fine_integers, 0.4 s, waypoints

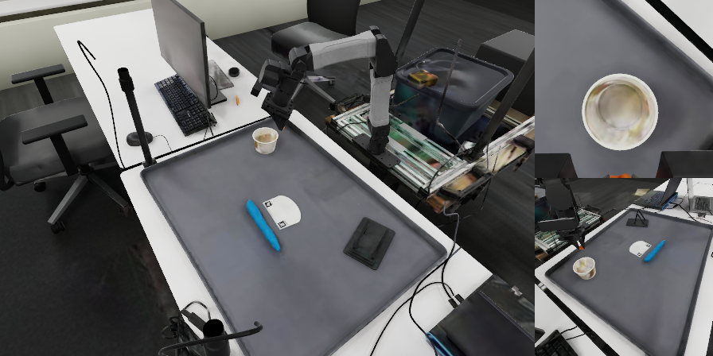R 322 -183 119, 23 -25 -94, -73 -68 0, 19. Camera 861 540 799, -38 -57 -73, -84 54 2
32198,-18269,11891,27195,-11788,4734,1918

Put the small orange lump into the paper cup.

36213,-22342,9231,27316,-11728,4498,1457
